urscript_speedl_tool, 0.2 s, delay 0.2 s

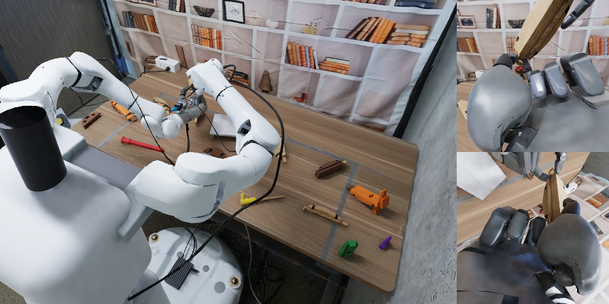R -100 678 1060, -55 68 49, -82 -33 -47, 57, tips -67 -132 233, -66 -203 232, -28 -136 138, -7 -141 132, 7 -152 120. L -164 757 1090, -6 -58 81, 86 38 34, 11, tips -59 157 216, -61 179 218, -32 148 126, -15 158 120, 5 162 111. Camera 965, 0 73 68, 100 0 0

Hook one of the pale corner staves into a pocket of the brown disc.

speedl(in_tool([-0.001, -0.003, 0.033, 0.00, 0.00, 0.00]), a=5) # right
rq_move(96) # right
set_thumb([0.000, 0.000, 0.000]) # right
set_index([0.000, 0.000, 0.000]) # right
set_middle([0.000, 0.000, 0.000]) # right
set_ring([0.000, 0.000, 0.000]) # right
set_little([0.000, 0.000, 0.000]) # right
speedl(in_tool([0.000, 0.000, 0.000, 0.00, 0.00, 0.00]), a=5) # left
rq_move(255) # left
set_thumb([0.000, 0.000, 0.000]) # left
set_index([0.000, 0.000, 0.000]) # left
set_middle([0.000, 0.000, 0.000]) # left
set_ring([0.000, 0.000, 0.000]) # left
set_little([0.000, 0.000, 0.000]) # left
